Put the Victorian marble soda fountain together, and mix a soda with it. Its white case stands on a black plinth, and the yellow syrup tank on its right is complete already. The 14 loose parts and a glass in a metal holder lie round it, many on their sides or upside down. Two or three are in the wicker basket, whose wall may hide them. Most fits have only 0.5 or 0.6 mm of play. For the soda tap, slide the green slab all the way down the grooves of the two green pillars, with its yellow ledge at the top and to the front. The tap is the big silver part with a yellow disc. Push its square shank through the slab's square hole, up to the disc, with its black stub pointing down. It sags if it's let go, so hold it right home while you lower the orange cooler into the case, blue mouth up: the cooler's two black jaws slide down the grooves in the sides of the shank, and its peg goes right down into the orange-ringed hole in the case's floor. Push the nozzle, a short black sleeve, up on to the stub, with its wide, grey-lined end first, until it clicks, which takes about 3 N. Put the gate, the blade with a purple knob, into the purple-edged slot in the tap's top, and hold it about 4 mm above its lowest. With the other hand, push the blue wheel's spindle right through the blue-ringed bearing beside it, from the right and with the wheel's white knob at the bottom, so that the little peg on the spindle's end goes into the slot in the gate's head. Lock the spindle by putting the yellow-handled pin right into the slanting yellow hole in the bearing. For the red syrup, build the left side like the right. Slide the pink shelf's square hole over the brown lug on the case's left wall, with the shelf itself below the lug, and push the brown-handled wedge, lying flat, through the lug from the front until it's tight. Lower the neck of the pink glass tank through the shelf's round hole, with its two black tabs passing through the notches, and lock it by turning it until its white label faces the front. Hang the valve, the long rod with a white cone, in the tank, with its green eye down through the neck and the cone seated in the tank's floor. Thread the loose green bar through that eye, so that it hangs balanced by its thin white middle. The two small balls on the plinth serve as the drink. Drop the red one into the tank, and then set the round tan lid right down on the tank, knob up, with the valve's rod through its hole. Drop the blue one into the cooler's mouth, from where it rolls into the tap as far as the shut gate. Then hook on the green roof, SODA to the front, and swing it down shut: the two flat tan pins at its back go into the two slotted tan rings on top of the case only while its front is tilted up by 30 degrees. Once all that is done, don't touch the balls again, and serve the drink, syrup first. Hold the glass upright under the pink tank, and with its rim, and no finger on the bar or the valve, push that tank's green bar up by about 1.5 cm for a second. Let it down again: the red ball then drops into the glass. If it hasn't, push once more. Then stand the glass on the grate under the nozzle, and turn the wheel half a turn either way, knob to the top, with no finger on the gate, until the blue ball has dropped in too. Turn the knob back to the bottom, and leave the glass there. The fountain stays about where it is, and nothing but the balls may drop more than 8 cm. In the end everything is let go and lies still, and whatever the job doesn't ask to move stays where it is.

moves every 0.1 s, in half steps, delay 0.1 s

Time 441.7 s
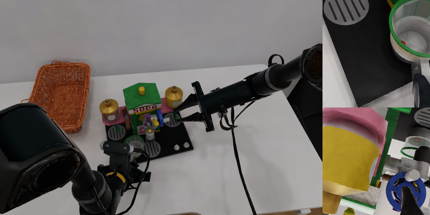C553 R510641347414551495527537411026 L476669323510570571599500485008

hold
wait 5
L502500500
L504502500
L512502501
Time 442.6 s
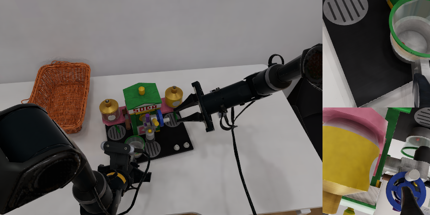C553 R510641347414550495527537411026 L476670323510570571599501485008

L518502504
L524500504
L525500507
L525500507
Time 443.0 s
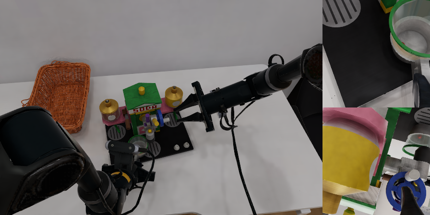C553 R510641347414550495527537411026 L480670324510569571599500485008

L525500507
L525500507
L523500506
L518500504
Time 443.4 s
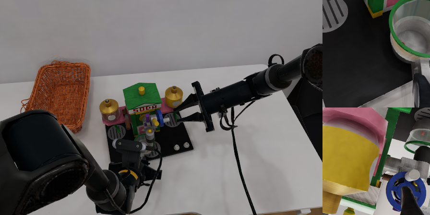C553 R510641347414550495527537411026 L484670325510569571599500485008

L516500504
L516500504
L516500504
L512500503
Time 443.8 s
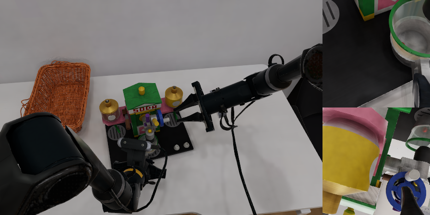C553 R510641347414550495527537411026 L487670326510569571599501485008

L510500503
L508500503
L506500501
L504498500
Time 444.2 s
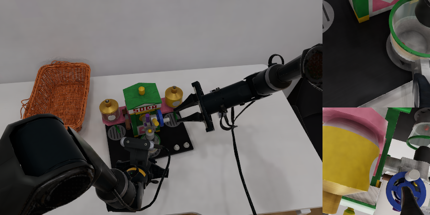C553 R510641347414550495527537411026 L488670326510570571599501485008

hold
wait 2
L500500502498502500492
L500502502
hold
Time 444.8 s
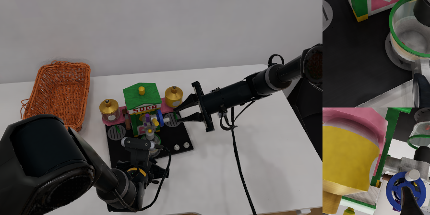C553 R510641347414550495527537411026 L489670326510570571599501485008

L498500504
hold
L498500504
hold
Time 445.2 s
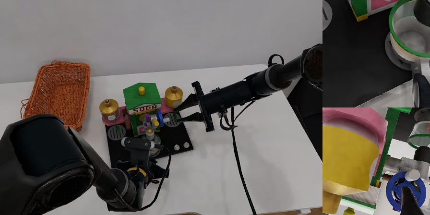C553 R510641347414550495527537411026 L489670326510570571599501485008

L498500502500500500514
L500500500500498500514
L500500500500498500511
hold
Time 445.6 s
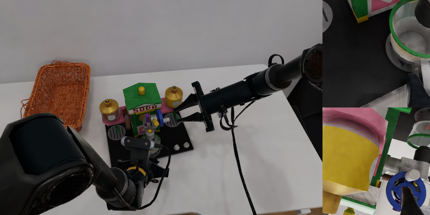C553 R510641347414550495527537411026 L488670327510570571599501485020

hold
hold
hold
L499494490
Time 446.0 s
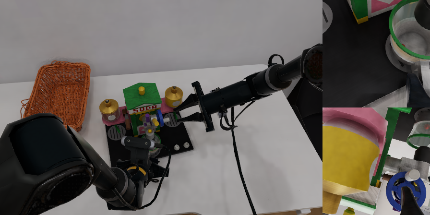C553 R510641347414550495527537411026 L488670327510570571599501485021

L500488482
L498472466
L493462453
L490464457
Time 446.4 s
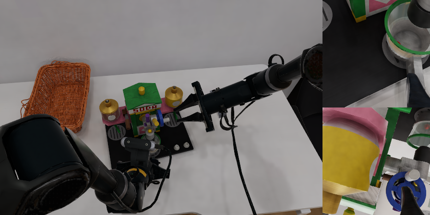C553 R510641347414550495527537411026 L489667324511570571599500485021

L489472467500502500500
L490484483
L491492491
L494496495
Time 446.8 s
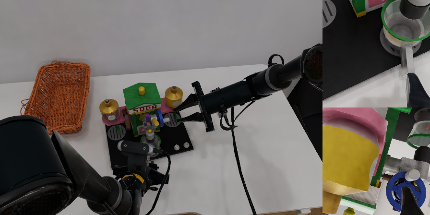C553 R510641347414550495527537411026 L488663320511570570599500484021

L496498496
L496500496
L496498498
hold
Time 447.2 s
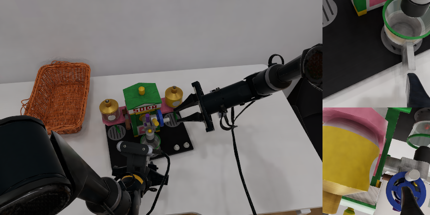C553 R510641347414550495527537411026 L488663319511571570599500484021

hold
hold
hold
hold
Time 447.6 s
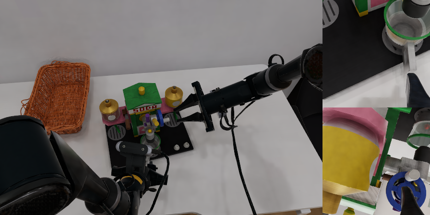C553 R510641347414550495527537411026 L487663319511570570599500485021

R492504499
R484506496
R474512497498498498500
R468518497
R468520499
R480518500
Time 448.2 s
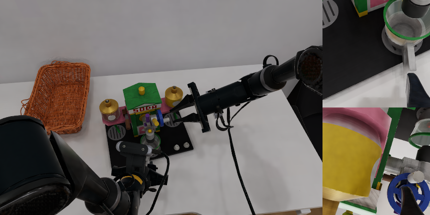C553 R506642347414550494528537412026 L488663319511570570599500484021

R484516500
R486514503
R482514500
R482514500498502496500
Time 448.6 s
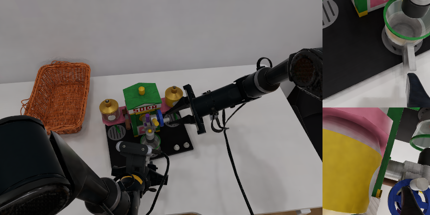C553 R504644346414550493528537411026 L488663319511570570599500484021

R484514500
R486514501
R488512503
R492510501
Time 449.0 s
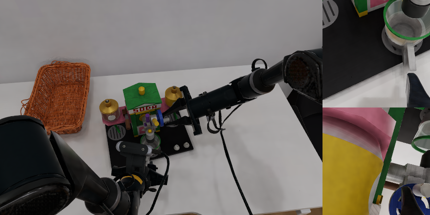C553 R502645346414550493528536411026 L488663319511570570599500484021

R496508502
R498506502
R498506502
R498506502
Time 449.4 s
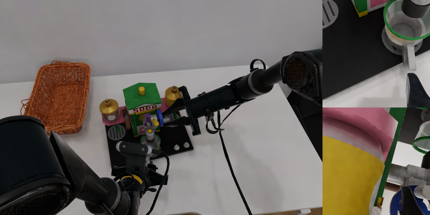C553 R501645346414551493528536411026 L488663319511570570599500484021

R498506500
R498504500
hold
hold
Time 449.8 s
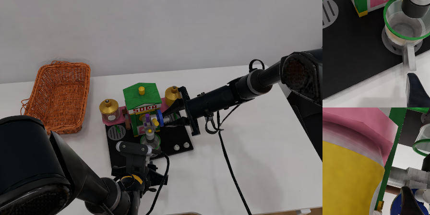C553 R501646346415552494528536411026 L488663319511570570599500484021

hold
R500500500500500500495
R500500500500500500495
R500500500500500500493
R500500500500500500493
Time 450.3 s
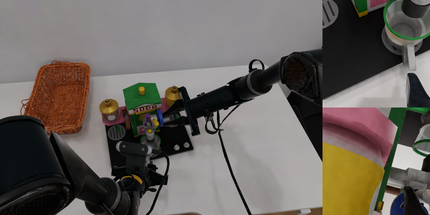C553 R501646346415552494528536411020 L488663319511570570599500484021

R500500500500500500493
R500500500500500500494
R500500500500500500495
R500500500500500500495
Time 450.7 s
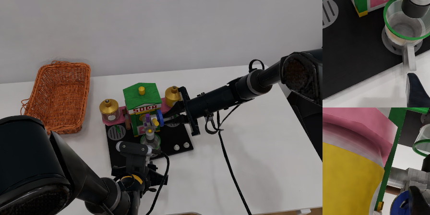C553 R501646346415552494528536411012 L488663319511570570599500484021

R500500500500500500495
R500500500500500500495
R500500500500500500506
hold
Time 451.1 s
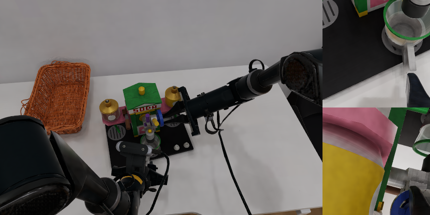C553 R501646346415552494528536411011 L488663319511570570599500484021

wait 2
R500500498
R500502496
R501502490498498500500
R502502484
R502502482
R504498478
R506494477
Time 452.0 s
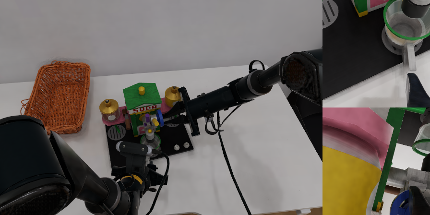C553 R501646346414551494527535410011 L488663319511570570599500484021

R506490477
R506486479502496502500
R504488482
R504484484
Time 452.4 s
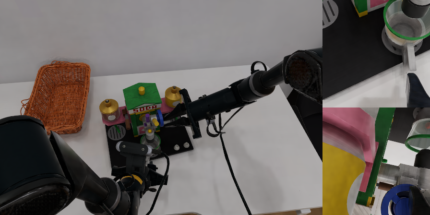C553 R501646344415552494527534410011 L488663319511570570599500484021

R503480486504498502500
R503478486
R503476490
R503474492
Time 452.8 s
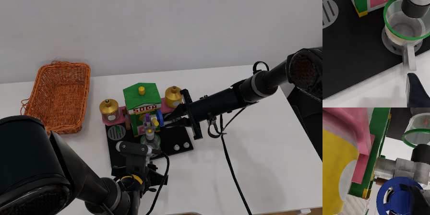C553 R502644342414551494527535410011 L488663319511570570599500484021

R503474494504498504500
R502472498
R500470500
R500470500504500504500
